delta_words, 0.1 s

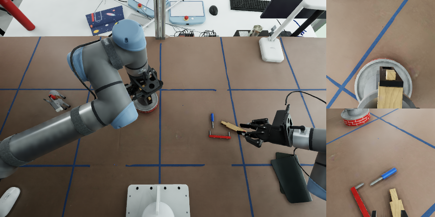R 361 620 132, -59 74 31, 59 14 80, 39. L -89 558 297, -3 100 4, -81 0 -59, 81. Camera 696, 1 94 35, 100 -1 0

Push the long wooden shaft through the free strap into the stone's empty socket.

R right 76 down 12 near 20 tipaway 6 ccw 9 tipright 5 L right 1 ccw 28 close 41
